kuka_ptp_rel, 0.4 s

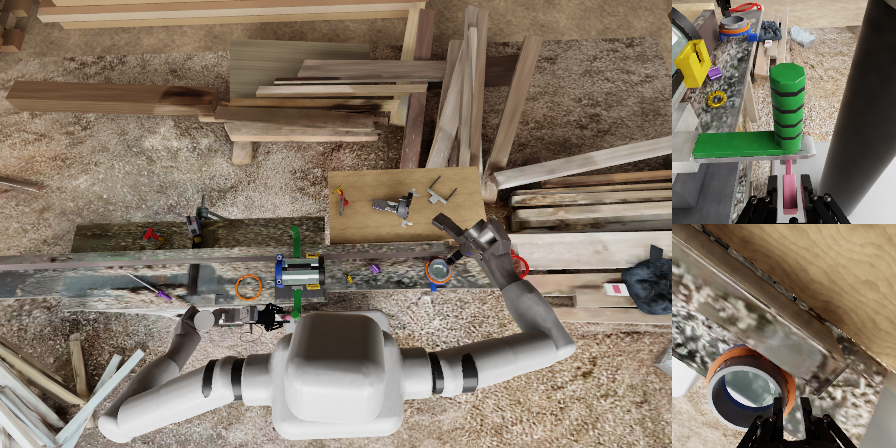R joints 26 71 -45 -91 19 62 55, 334 -408 69, -6 10 -99, 58 -80 -12, 16. L joints 39 63 11 -103 -21 -30 -53, 158 166 93, 0 -92 -40, -100 0 0, 21. Camera 55 -8 1349, 32 0 -95, -3 -100 -1

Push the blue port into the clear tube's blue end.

R: PTP_REL {A1 0.26, A2 0.51, A3 0.11, A4 -0.76, A5 0.03, A6 0.58, A7 0.40}
R: GRIP(15.8)
L: GRIP(20.7)
